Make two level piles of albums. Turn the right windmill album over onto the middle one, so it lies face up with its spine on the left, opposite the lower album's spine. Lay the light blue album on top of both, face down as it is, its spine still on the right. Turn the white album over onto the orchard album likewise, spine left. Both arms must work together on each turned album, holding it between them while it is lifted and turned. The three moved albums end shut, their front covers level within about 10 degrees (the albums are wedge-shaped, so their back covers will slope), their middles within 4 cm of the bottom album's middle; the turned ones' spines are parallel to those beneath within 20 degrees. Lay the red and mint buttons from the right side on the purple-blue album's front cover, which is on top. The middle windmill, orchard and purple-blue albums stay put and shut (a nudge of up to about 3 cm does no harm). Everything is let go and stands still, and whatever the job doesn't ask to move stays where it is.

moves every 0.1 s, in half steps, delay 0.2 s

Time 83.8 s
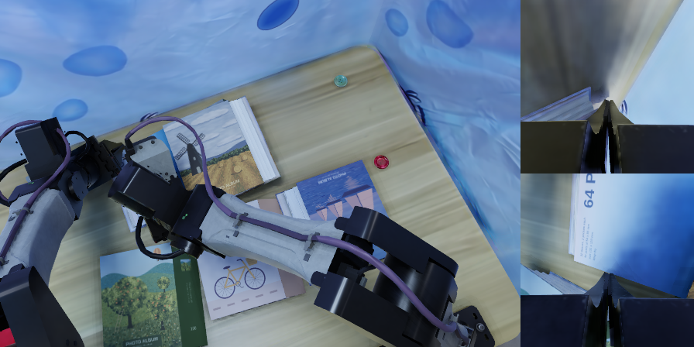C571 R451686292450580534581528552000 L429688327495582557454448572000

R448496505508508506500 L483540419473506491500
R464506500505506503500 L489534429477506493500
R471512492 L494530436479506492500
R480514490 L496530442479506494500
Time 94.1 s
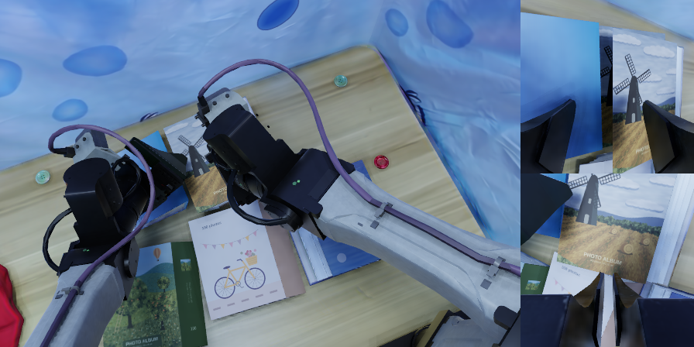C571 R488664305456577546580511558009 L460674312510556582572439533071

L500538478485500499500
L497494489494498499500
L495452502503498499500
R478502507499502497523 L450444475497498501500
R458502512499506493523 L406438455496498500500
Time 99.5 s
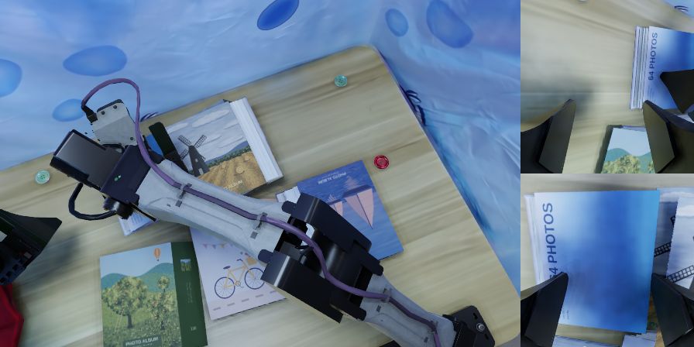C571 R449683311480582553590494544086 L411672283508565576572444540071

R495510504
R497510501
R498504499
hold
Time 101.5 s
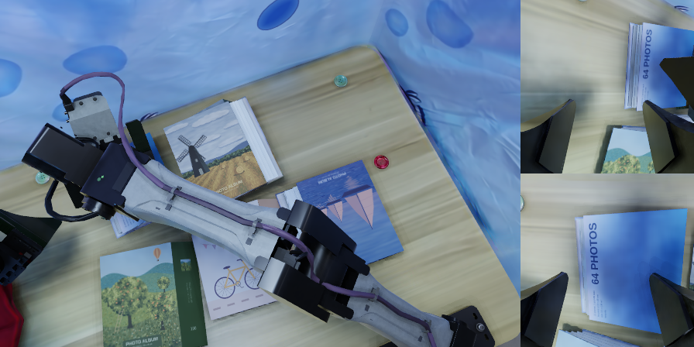C571 R436676309467579551591512540087 L411672283508565576572444540071

R528530498498502481500 L505502503
R529512501500500482500 L510502507
R530500493502494487482 L525508517500504500500
R531486484504486493482 L537512528
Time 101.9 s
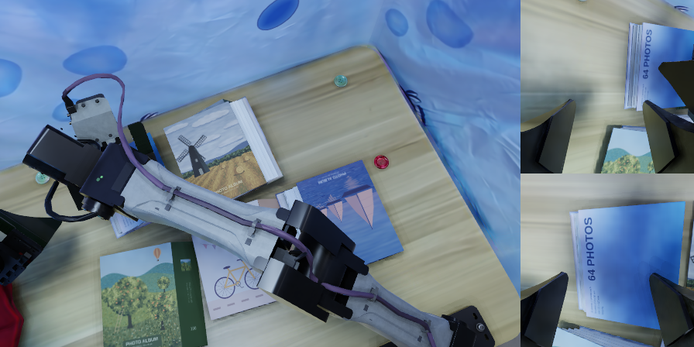C571 R438677308469581550591510540087 L411672283508565576572444541071

R533484479508480497466 L553518541502508501500
R520470479510474507477 L560524546502508501500
R507472481513470514463 L559532543500508500500
R501480480514468516477 L559540539
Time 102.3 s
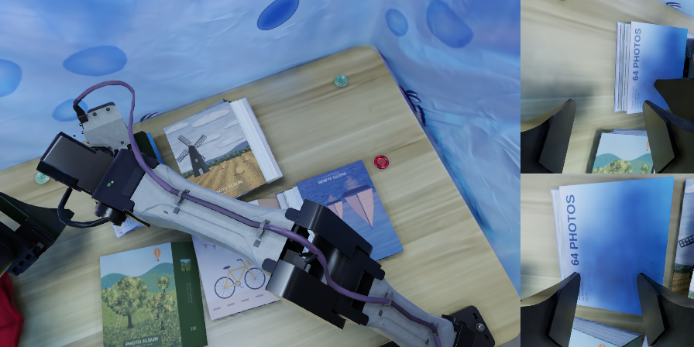C571 R445677304470582548589507544047 L418671289511564576574444537071

R497492483513470514475 L545538527498502499500
R493498487512474513488 L533530519
R484494496511480510493 L515524510
R484492501508486506500 L507520504
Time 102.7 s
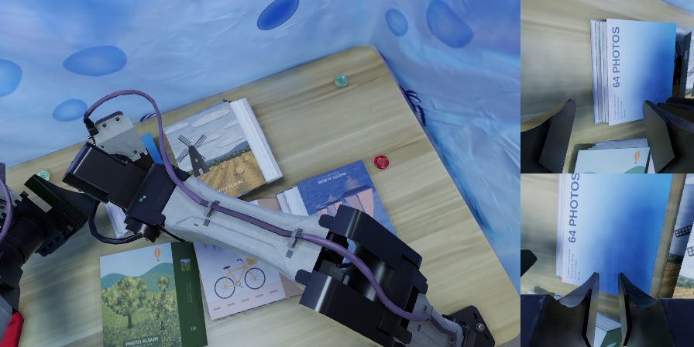C571 R448676301459579546583511555013 L426674294515565575575443534071

R485488503507492504500 L505522498
R489490503505494503500 L506522496
R493492501504494500500 L507522495
R495494502504494500500 L507524495
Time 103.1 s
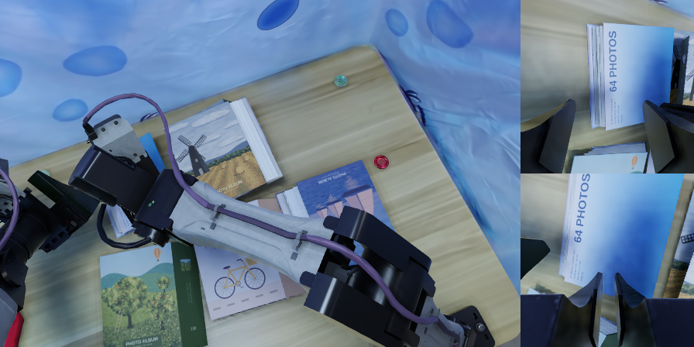C571 R447676301456577546581512558012 L426674295513564576575443535071

R496494500 L506520496
R497494501 L504512500
R497496501
R497496501
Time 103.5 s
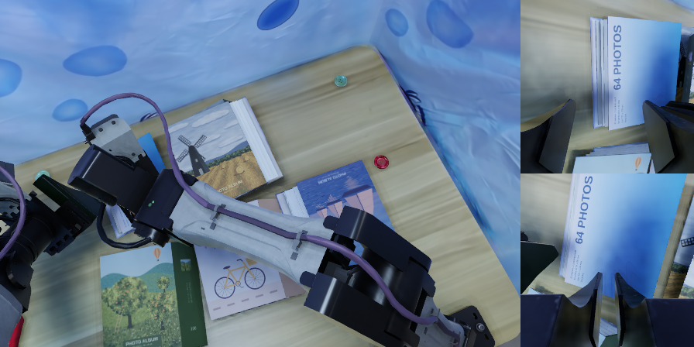C571 R446676301455576546579511560012 L427677294514565575574444536071

R498496499
R498496499
R497496501
hold
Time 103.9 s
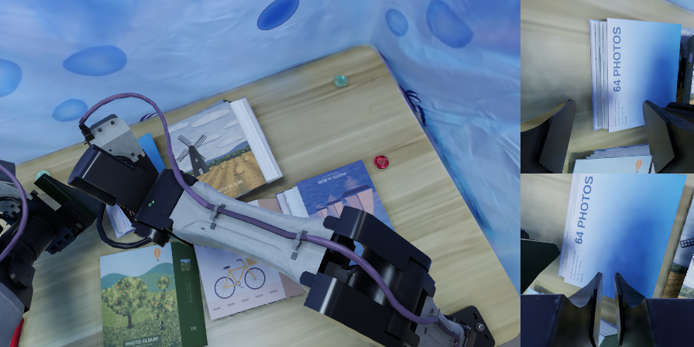C571 R446676301455576546579511560012 L427677295513565575575444535071

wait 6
R508496511498510499500 L506498501
R520496519496518498500 L512500504499500497500
R529502526496524495500 L522500509496500495500
R545514534493532492500 L529498513496498495500
R544526532494528490500 L528508516496498495500
R537536524496522491500 L521516515496496495500
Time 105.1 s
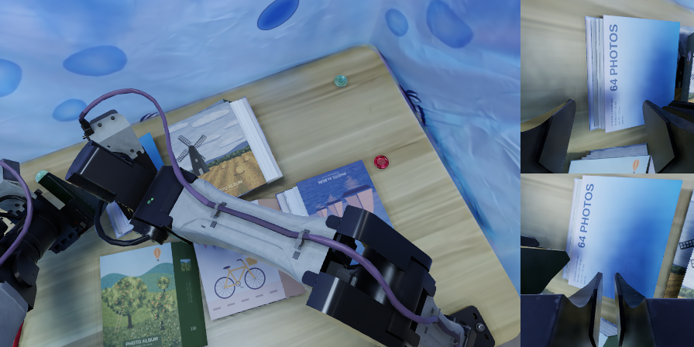C571 R447674303456576548582513556012 L430677296514565574574443536071

R530544511496516491500 L510522512497496496500
R528552503497512489500 L502524510
R537564499497510489500 L498520508
R546574494499508488500 L498516508
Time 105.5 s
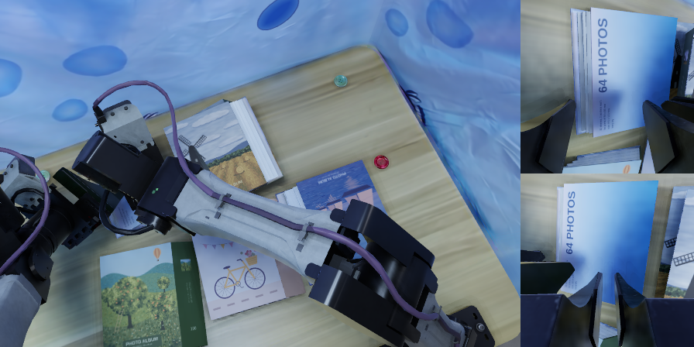C571 R448674306458576549585514550012 L433680297515567573573442537071

R554574496498508490500 L498508508
R551554501501508494500 L496506507
R500500500500500500500 L500500500500500500500
R500500500500500500500
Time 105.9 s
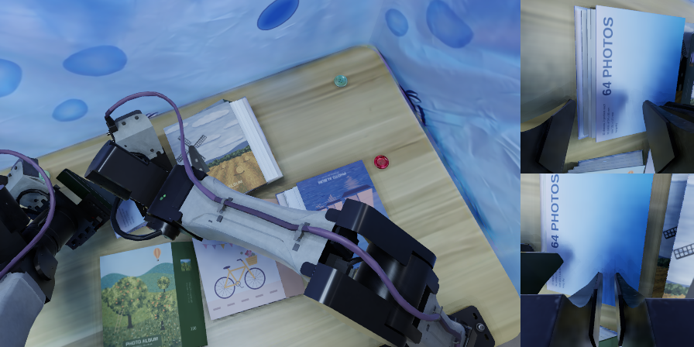C571 R451680304459577549586513550012 L433681298515567573572442538071

R496500503
R505518498496500494500
R513528496496500491500
R513528496496500491500
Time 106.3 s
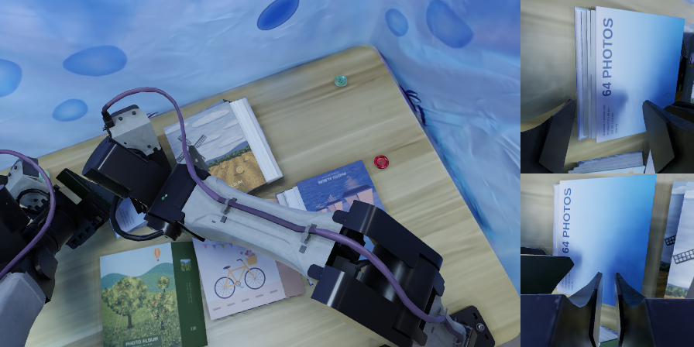C571 R449676305457575550585516550012 L433681298515567573572442538071

R513528496496500491500
R513528496496500491500
R513528496496500491500
R513526497497502492500
R510524498497502492500
R508522497496500494500
R505520498
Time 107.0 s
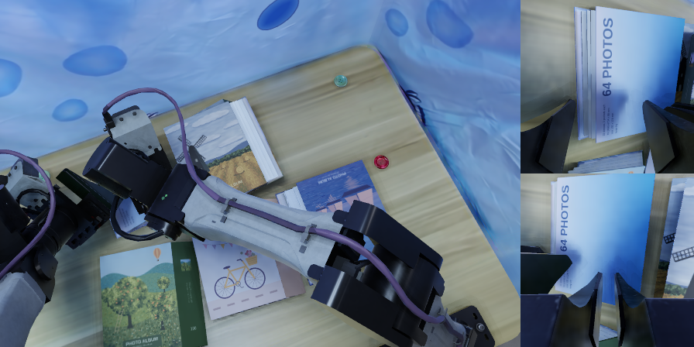C571 R450677305458576550585515550012 L433681298515567573572442538071

R503518499
R502516501
R502510501
hold
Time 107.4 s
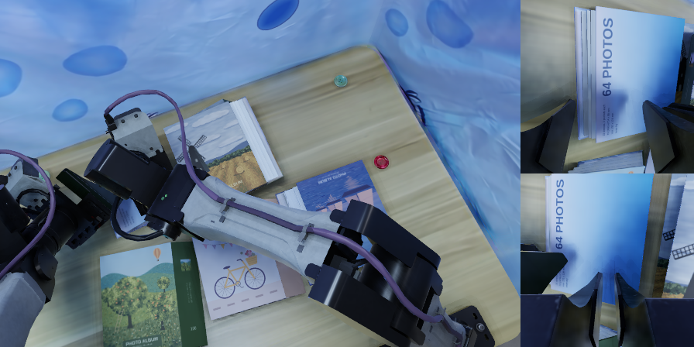C571 R451679304459577549586513550012 L433681298515567573572442538071

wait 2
R504502506502506496500 L499502502
R509508509505510491500
R511512510504508493500 L498504504
R511512510505508494500 L495504504
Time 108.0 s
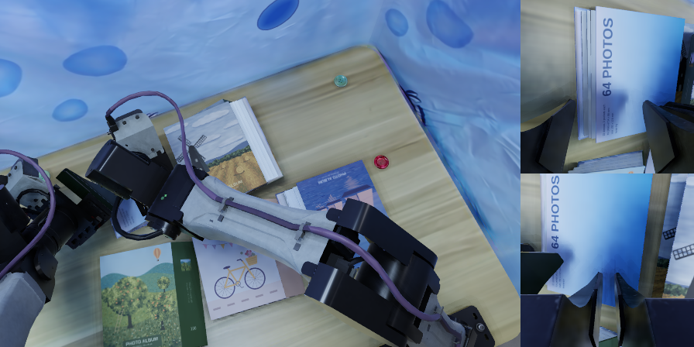C571 R452680304461578549586512550012 L433681298515567573572442538071

R512516506505508496500 L495504504
R513520505505506496500 L495504504
R518524505505508496500 L495502506
R521530502505506496500 L495500506
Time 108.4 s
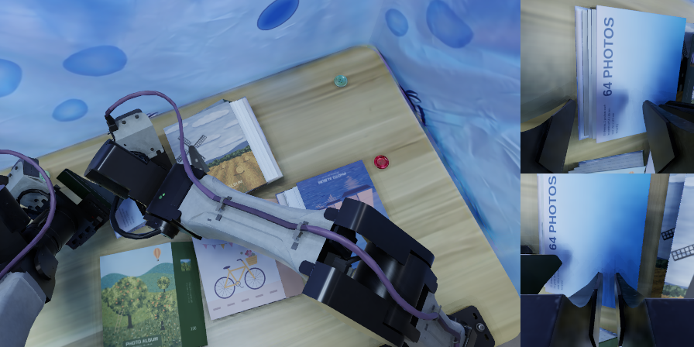C571 R451680305461578549586512549012 L434682298515567573572442538071

R530538498503506495500 L495500506
R539544495502506492500 L495496506
R548552493500506491500 L494492508
R560558492499506488500 L495492509
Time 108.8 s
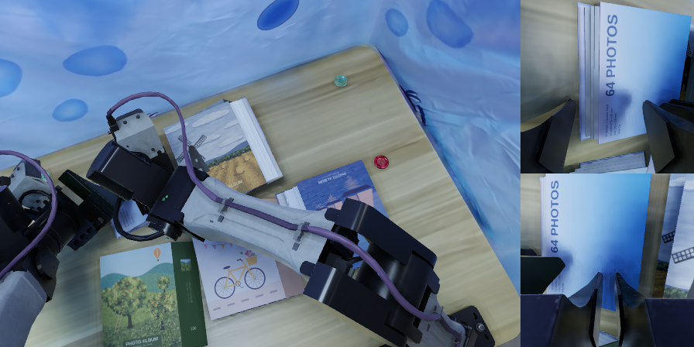C571 R451680305458575551586514549012 L434683297516568572572442539071

R569560497497506485500 L496492507
R578560502496506482500 L498496504
R585562505494506477500
R590562508493506474500
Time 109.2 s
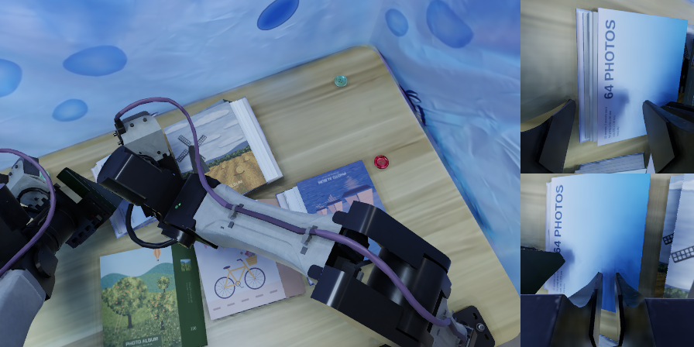C571 R451680305454571553585518550012 L433682298515567573572442538071

R588562507492508471500
R586562503493506470500
R580562501494506468500
R574562495493506470500
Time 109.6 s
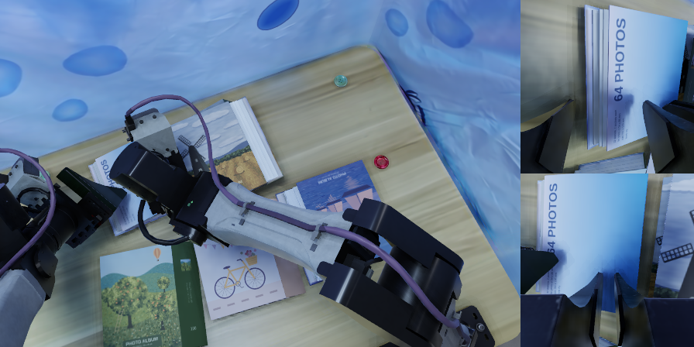C571 R454680307452570553585521549012 L433682298515567573572442538071

R569560493493504470500
R564560488494504472500
R563558487494504472500
R563558487494504472500
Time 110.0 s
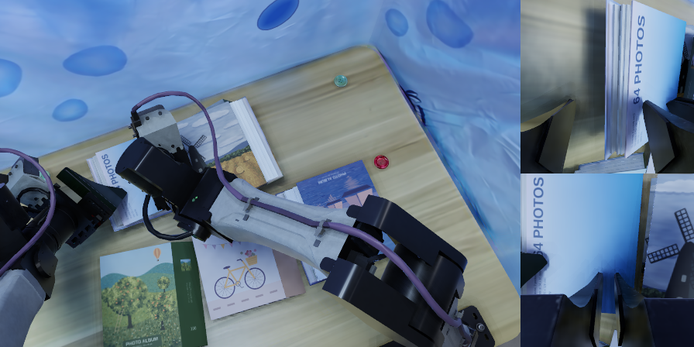C571 R455680308454571553585519549012 L433682298515567573572442538071

R563558487492504471500
R563558487492504471500
R563558487494504472500 L503498504508498493495
R563558487494504472500 L507498508514498487495
R563558487492504471500 L512498511521496472489
R561558486491504473500 L522504509527496460492
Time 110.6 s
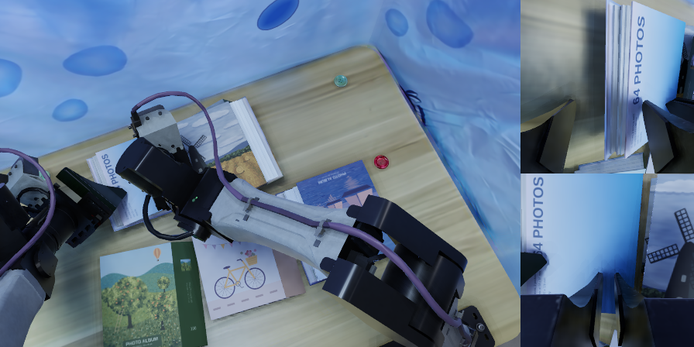C571 R455680308454571554585519549012 L433681299515565574571441537067

R559556485491504473500 L524506506530496450485
R559556485491504473500 L523502507532496447489
R559558485491504473500 L525496508533496449483
R559558485491504473500 L523494507531496453489
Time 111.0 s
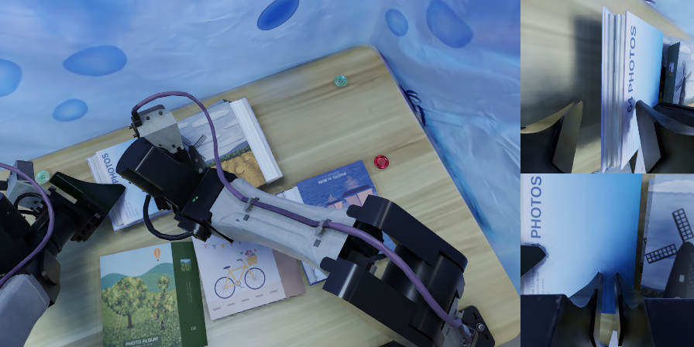C571 R455680308454571554585519549012 L435682302524551583557423531050

R560558483491504473500 L521490502524496461481
R559558485491504473500 L519486498518498469486
R560558483491504473500 L514484494511500479484
R560558483491504473500 L511490492506500488492
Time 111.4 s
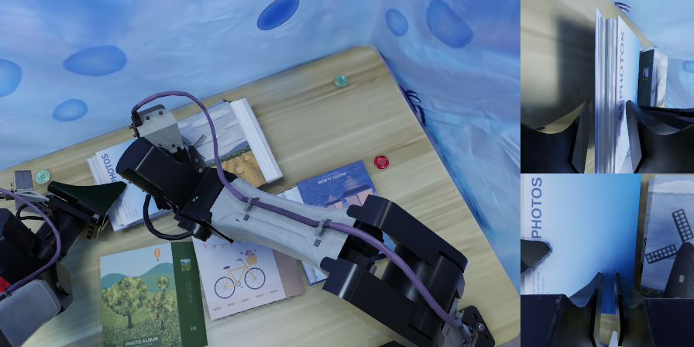C571 R455680309454570554585519548012 L437681304530536588541411522032

R557556484491502473500 L510494489504502493475
R556556483491502473500 L508498488503502495477
R556556483491502473500 L508498488503502495478
R556556483491502473500 L508498488503502495478
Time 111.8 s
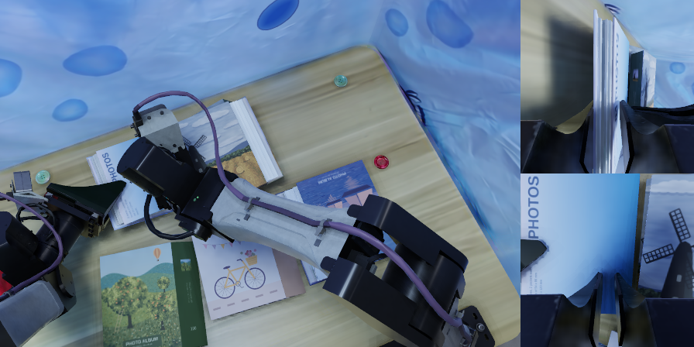C571 R456680309454571554586518548013 L438679305531532590536409520022

R556556483491502473500 L508498488503502495490
R556556483491502473500 L508500488
R555556481491502473500 L507500490
R555556481491502473500 L507500490
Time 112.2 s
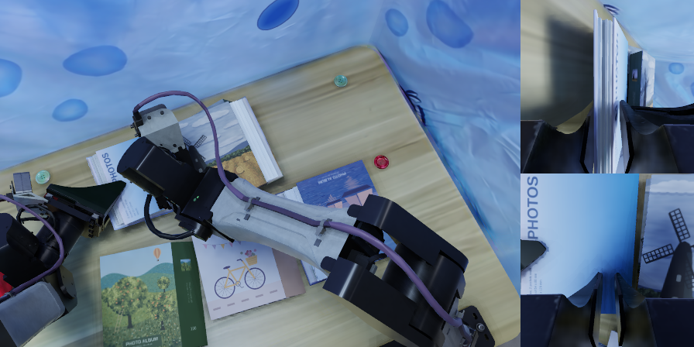C571 R456680309455571554586518548013 L438679305530531590535409519022

R556556483491502473500 L508500493
R556554483491502473500 L508500493
R554556483491502473500 L508500493
R554556483491502473500 L507500495
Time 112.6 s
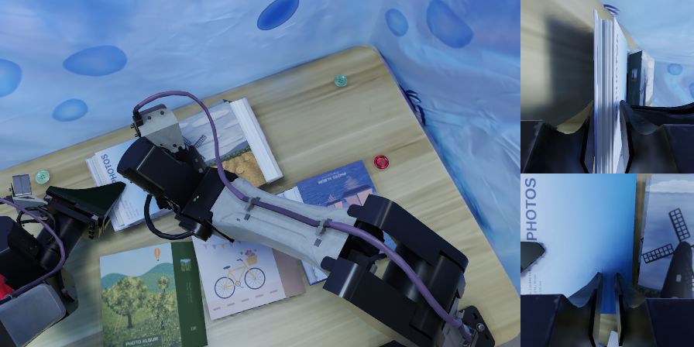C571 R456680309455571554586518548013 L438679304530530591535408519022

R556554483491502473500 L507500495
R554554483491502473500 L507500495
R556554483491502473500 L508500497
R554554483491502473500 L508500497
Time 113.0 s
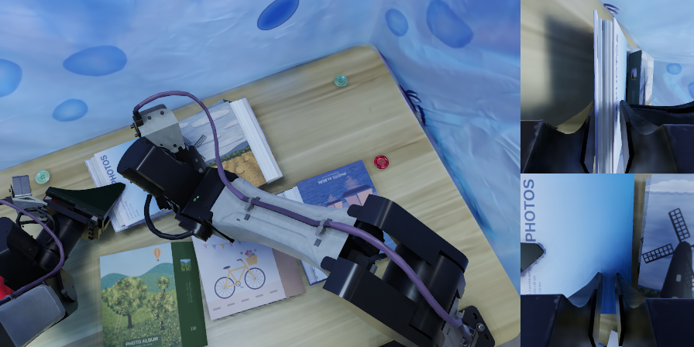C571 R456680309455571554586518548013 L438679304530530590534408519022

R554554483491502473500 L507500499
R533532488491502473500 L505498498
R512510490491502473500 L505498498
R508484493492502476500 L501498498
R501460494496502482500 L495498502
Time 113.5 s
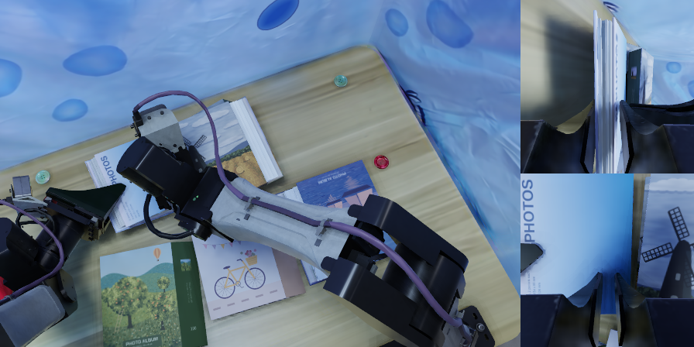C571 R457680309457573553586517548013 L438679303532530590534408519022

R505428491498502490500 L483478503
R502398496 L469460504502490505490
R527386505 L461424507503486508490
R553378511507502504500 L454386510503486511490
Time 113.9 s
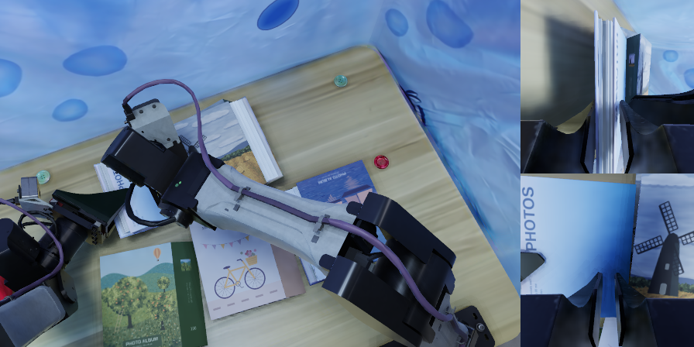C571 R459676308466580549588509546013 L441679301539530587530406518022

R587384519508500506500 L458356517506486514490
R608386530508500511500 L464346522508486515490
R607414528506498510500 L473372527506486514490
R587438522506494510500 L481402524503486513490
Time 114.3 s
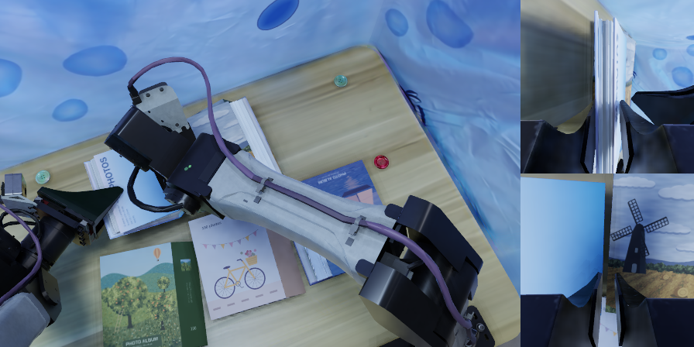C571 R468667310469581550589507545013 L440667300539530587529406519022

R542458506504490509500 L482442522502486510490
R507464495506490510500 L477460522502484510490
R485458495507490513500 L477464524504484513490
R483456494509492513500 L475460528506484514490
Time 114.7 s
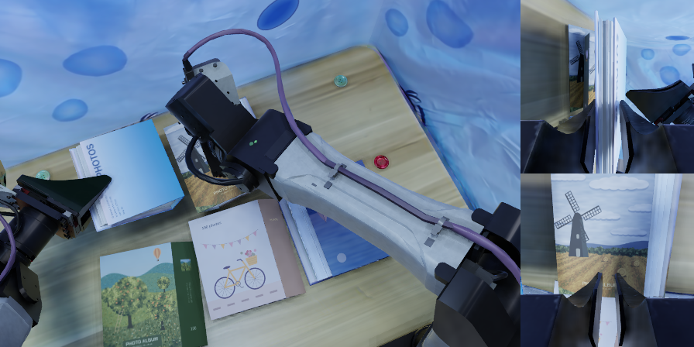C571 R484663315471582550590506543013 L440657300539530587529406519022

R484456496509494513500 L473458527508484515490
R482456495509496513500 L472456528510484516490
R485458499509496513500 L470458527510484516490
R484466501508498511500 L472468524506486514490
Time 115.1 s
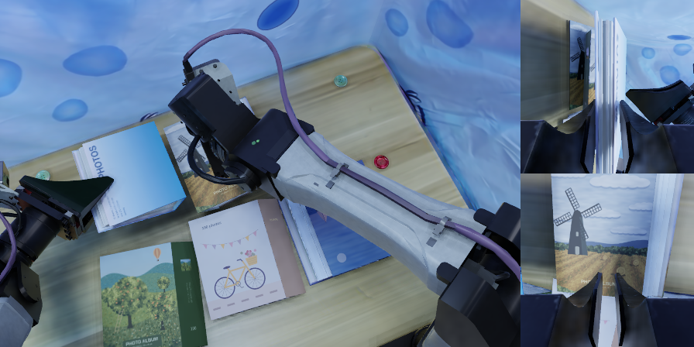C571 R484662314469581550589506544013 L441656300539531587529406520022

R487482500505498507500 L478486516503488511490
R491496500 L485504508500490504490
R497504501 L492512503497494501490
R499504502 L497510501
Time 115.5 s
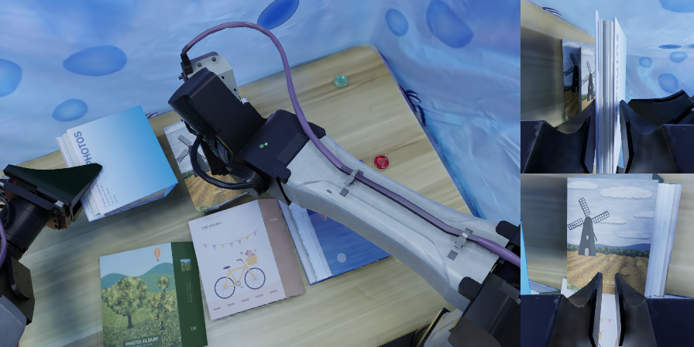C571 R482657314465578552588509546013 L438651303534529590533407518022

R502504501 L500508500
R502504501 L501508498
R502504501 L503506499
R502504501 L503506499
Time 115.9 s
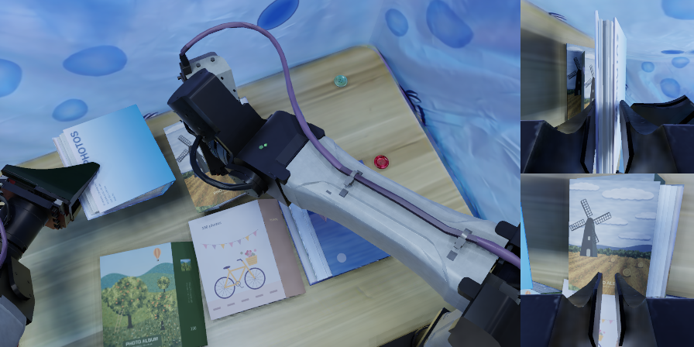C571 R482657314465578552588509546013 L437651303531530590534408519022

R502504501 L504506497
L503506499
L503506499
L501506498
L504506497
L504506497
L502506496
L501504498
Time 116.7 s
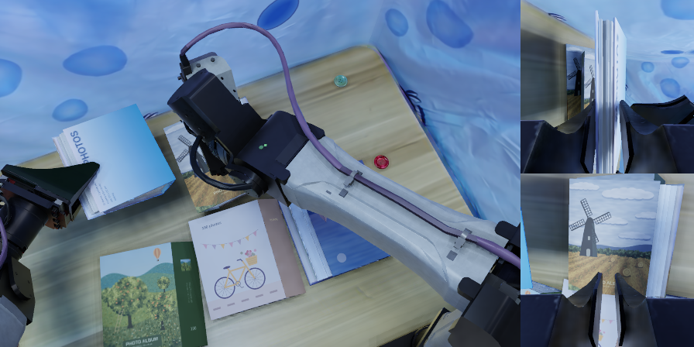C571 R482657314465578552588509546013 L437651303531530590534408519022

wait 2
R505504478499494497500
R509506455499490497500
R521528414499478497493
R523534384503468499493
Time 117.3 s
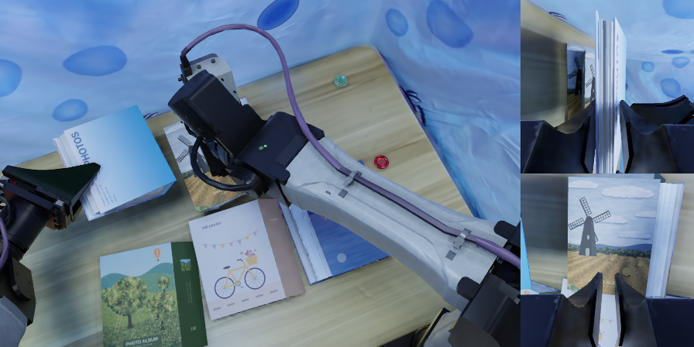C571 R483660312466579550588508547013 L437651303531530590534408519022

R519558406504472505492
R505580446505480507500
R488570494506492510500
R478550516508496511500
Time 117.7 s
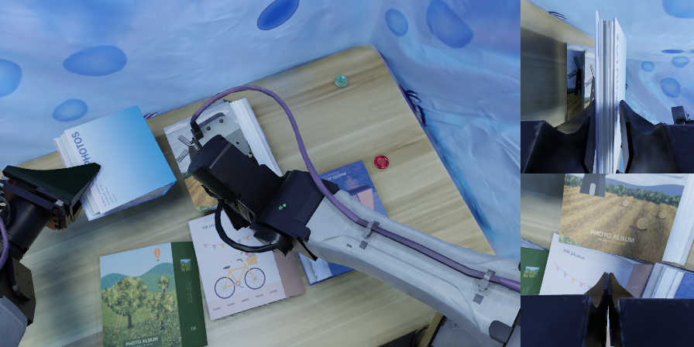C571 R490672294463582543581506559000 L437651303532530590534408519022

R468518528508498511500
R473508527505498507500
R482502527
R484498528
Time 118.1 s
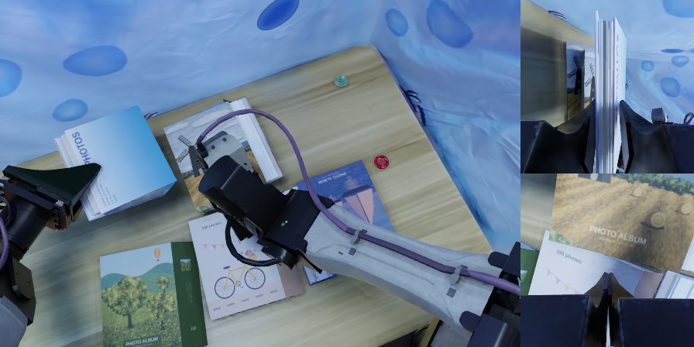C571 R488679295459580545580507560000 L437652303532530590533408519022

R481492533
R476486539
R476484539
R479488537
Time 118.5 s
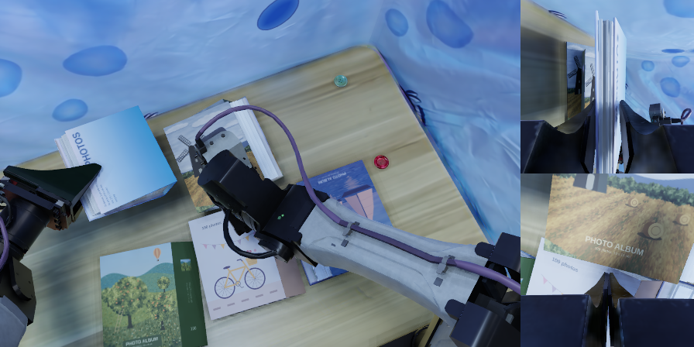C571 R487679298460580545580507560000 L437652303532530590533408519022

R483492529
R487492525
R496490507
R502488492
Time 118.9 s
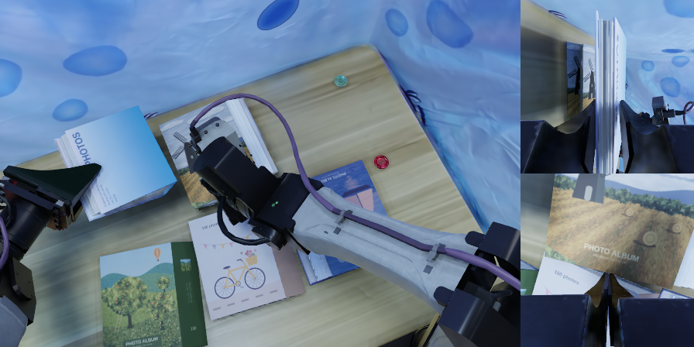C571 R485679301458579545579508560000 L437652303532530590533408519022

R505464487
R506440483
R519416494
R524396510
